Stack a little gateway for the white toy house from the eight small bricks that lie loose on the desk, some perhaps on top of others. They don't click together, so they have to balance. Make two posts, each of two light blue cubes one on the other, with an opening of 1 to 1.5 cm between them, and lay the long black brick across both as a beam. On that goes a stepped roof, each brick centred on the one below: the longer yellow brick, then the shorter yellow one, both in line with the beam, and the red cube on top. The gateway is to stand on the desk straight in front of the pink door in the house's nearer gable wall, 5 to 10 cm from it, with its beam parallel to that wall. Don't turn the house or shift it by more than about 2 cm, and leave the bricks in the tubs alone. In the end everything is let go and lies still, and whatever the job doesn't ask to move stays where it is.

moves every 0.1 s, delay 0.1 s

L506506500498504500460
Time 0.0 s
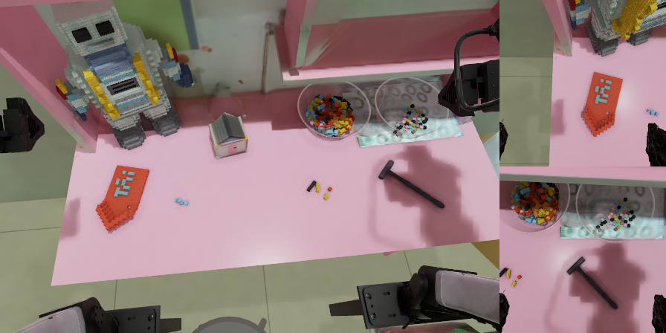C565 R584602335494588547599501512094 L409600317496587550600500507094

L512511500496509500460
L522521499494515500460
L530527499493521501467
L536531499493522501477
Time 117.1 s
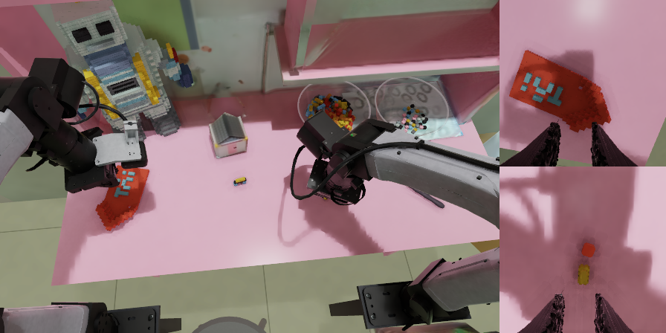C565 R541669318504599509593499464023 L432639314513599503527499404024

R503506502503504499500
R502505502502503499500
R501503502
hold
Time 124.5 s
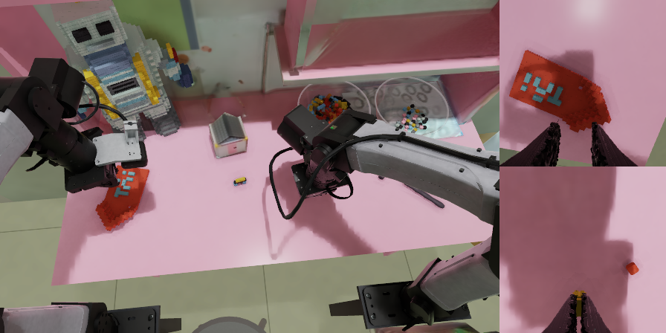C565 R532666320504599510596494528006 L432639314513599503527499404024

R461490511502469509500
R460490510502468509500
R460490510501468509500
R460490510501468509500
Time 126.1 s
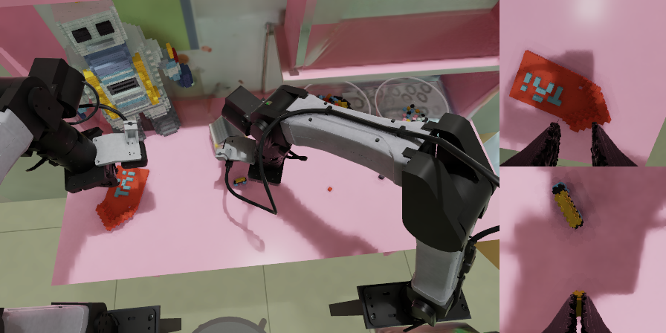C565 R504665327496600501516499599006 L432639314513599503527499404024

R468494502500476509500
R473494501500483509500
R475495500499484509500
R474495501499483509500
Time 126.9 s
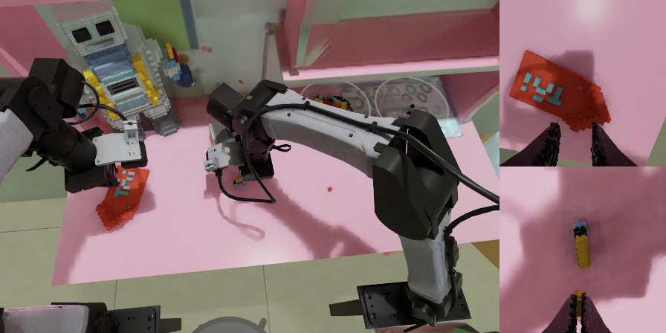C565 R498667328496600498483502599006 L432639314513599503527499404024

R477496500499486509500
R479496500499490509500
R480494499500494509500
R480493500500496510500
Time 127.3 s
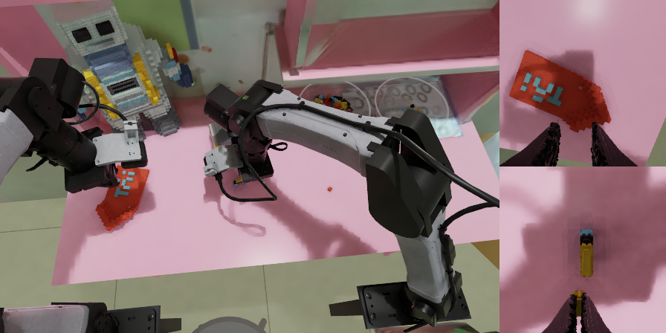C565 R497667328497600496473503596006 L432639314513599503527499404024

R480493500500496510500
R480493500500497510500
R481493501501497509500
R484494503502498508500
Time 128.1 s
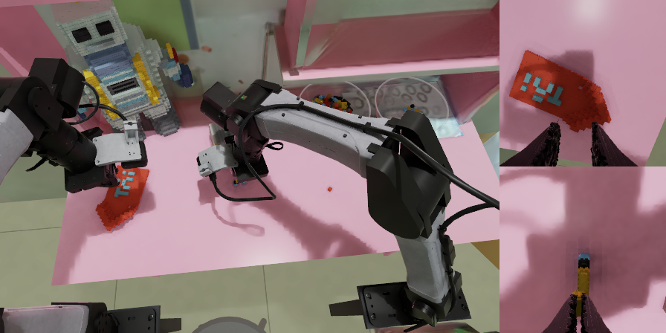C565 R492666328489599495470502595006 L432639314513599503527499404024

hold
R502500500
R502500500
R503500500
R502500500
R502500500
R502500500
R502500500
R502500500
R502503500
R502506501
R501507501
R502508500
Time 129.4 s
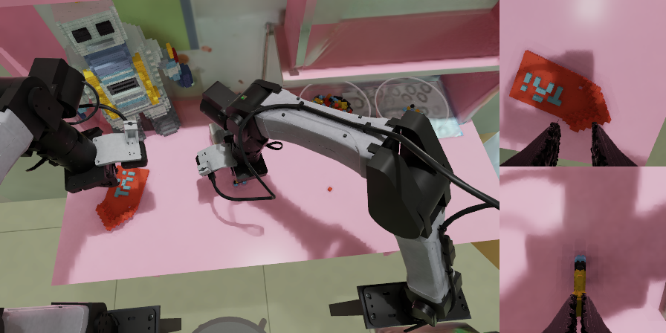C565 R492666328488599495470501595006 L432639314513599503527499404024

R502509500
R502510500
R501509500
R502509500
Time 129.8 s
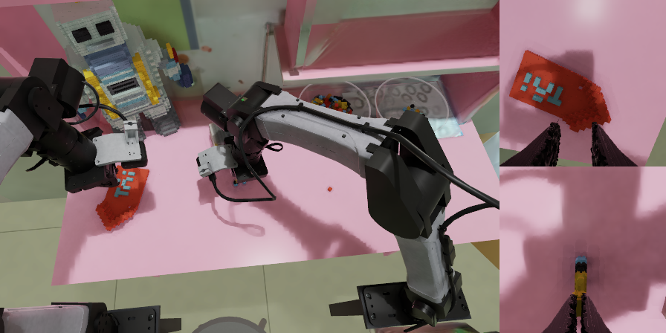C565 R492667328488599495470501595006 L432639314513599503527499404024

R502509500
R502508500
R502508500
R502508499
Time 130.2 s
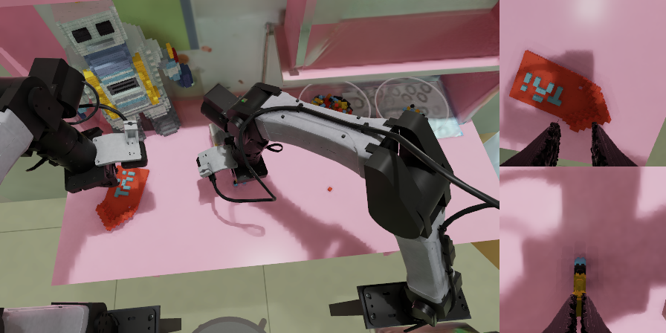C565 R492668328488599496470501595006 L432639314513599503527499404024

R503508499
R502507499
R502506500
R501505501
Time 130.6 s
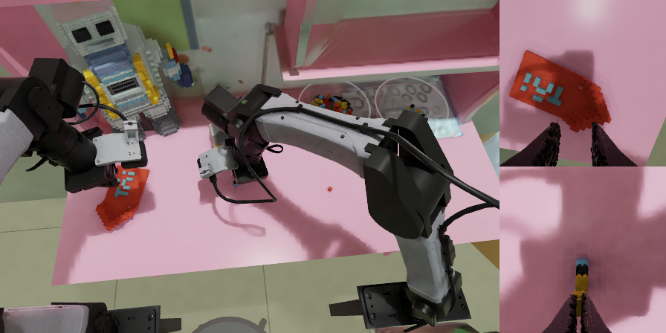C565 R492669328488599495470501595006 L432639314513599503527499404024

R501505500
R501504500
R501504500
R502504500
R501502500
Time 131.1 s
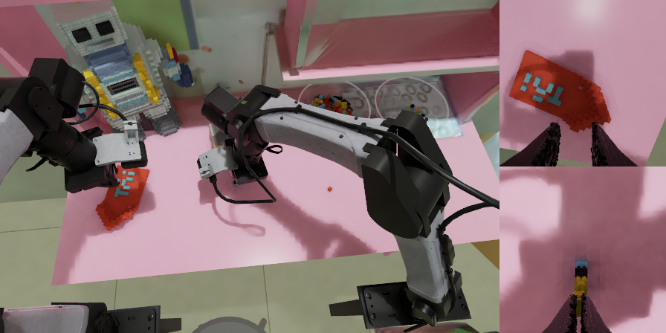C565 R492669328488599495470501595006 L432639314513599503527499404024

hold
hold
hold
hold
R500500500500500500518
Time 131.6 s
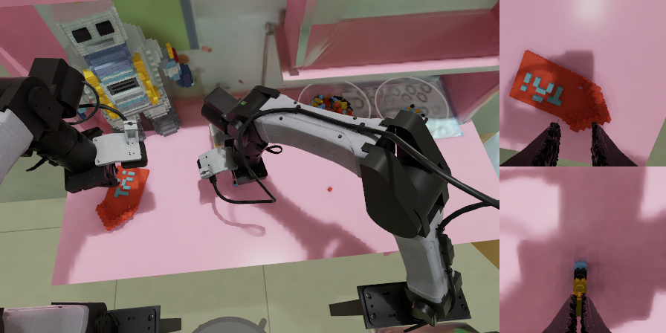C565 R492670328488599495470501595006 L432639314513599503527499404024

R500500500500500500518
R500500500500500500511
hold
hold
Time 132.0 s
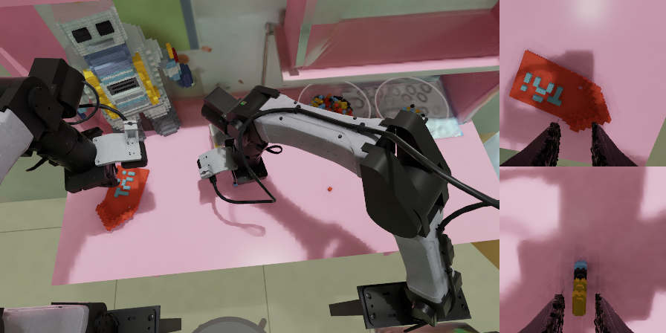C565 R492670328488599495470501595023 L432639314513599503527499404024

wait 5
R500492500
R500485500
R500475500
R500465500
R508465499500505500500
R519470495499510499500
R534475491499517499500
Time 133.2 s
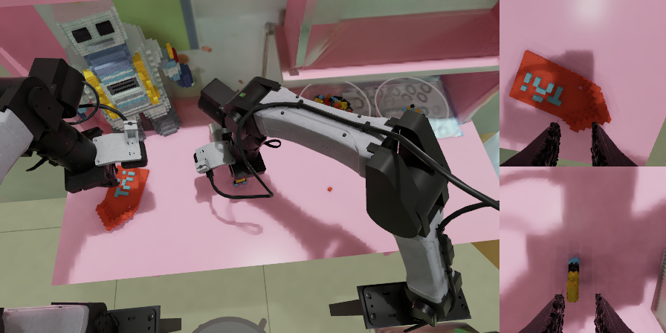C565 R491665329488599496470501596023 L432639314513599503527499404024

R544472492500523500500
R548472495502526501500
R545475500504526503500
R535480501504521503500
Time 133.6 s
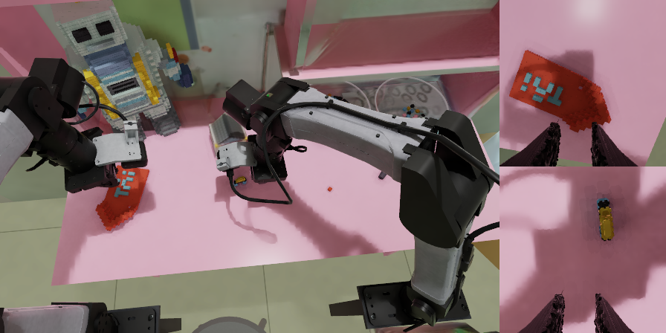C565 R505663325491599494489505599023 L432639314513599503527499404024

R533484502505521504500
R534486502505521504500
R532487502505519504500
R533487503506520504500
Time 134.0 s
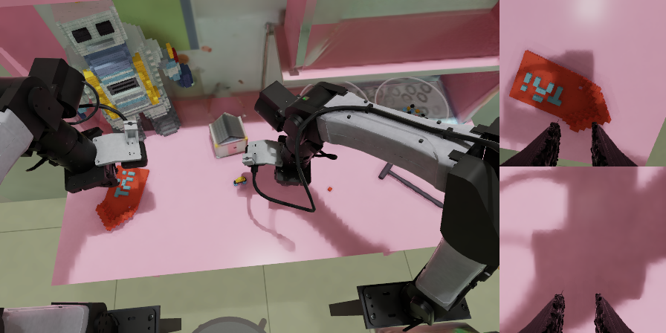C565 R518663324491600495510505599023 L432639314513599503527499404024

R534490503506520504500
R531491502505518503500
R532494503505519503500
R530497504506519503500
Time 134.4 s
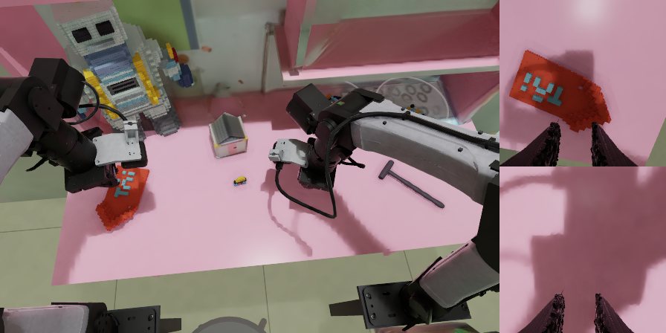C565 R530664323491600498528505596023 L432639314513599503527499404024

R530499502506518503500
R519494505506513503500
R512495507506512503500
R509497508507513503500
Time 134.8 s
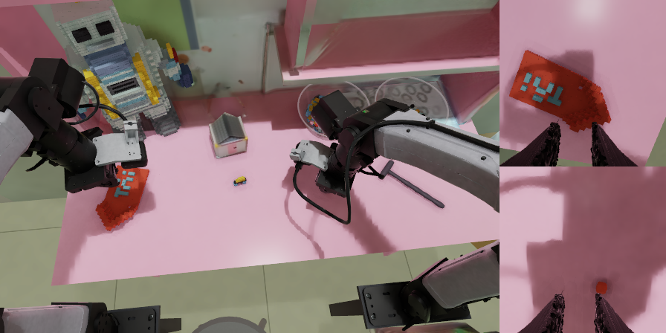C565 R540667322491600499542505591023 L432639314513599503527499404024

R511499505506513502500
R510498505505513502500
R507495507506511502500
R504492508506508503500
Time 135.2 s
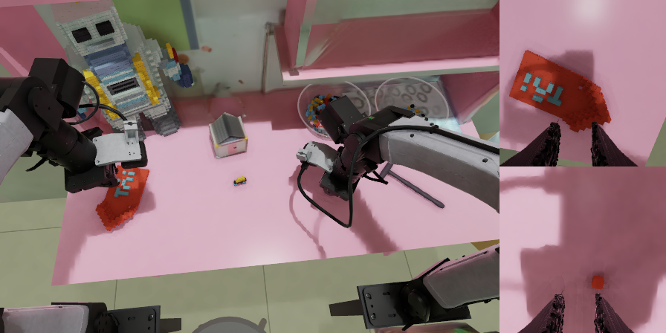C565 R543670321492600500551504586023 L432639314513599503527499404024

R503493507506508502500
R502494507506509502500
R502497506506509502500
R502498506506510502500
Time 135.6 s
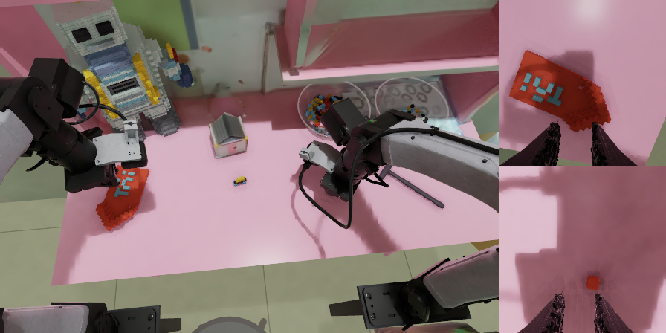C565 R544672321492600501556504583023 L432639314513599503527499404024

R501495507506508502500
R500491508506506502500
R500489509506504502500
R500489508505503502500
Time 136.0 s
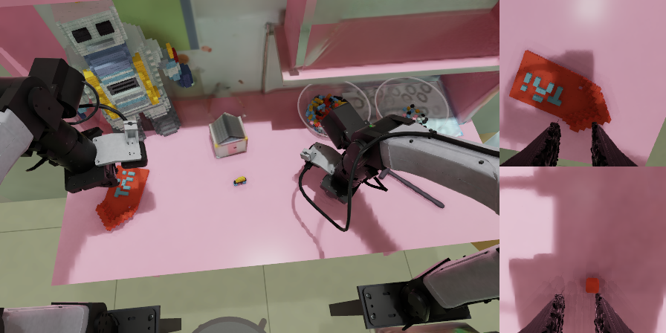C565 R545673321492600502561503580023 L432639314513599503527499404024

R500489507505503502500
R500489507505503502500
R500490506504502502500
R500493504503501501500
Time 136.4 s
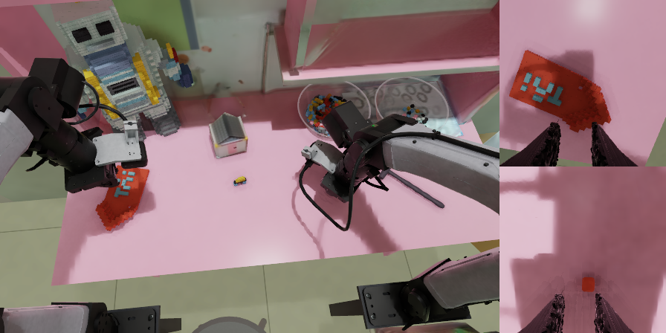C565 R544672322491599505562502579023 L432639314513599503527499404024

R500497502
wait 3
R500504502
R500507503
R501508502
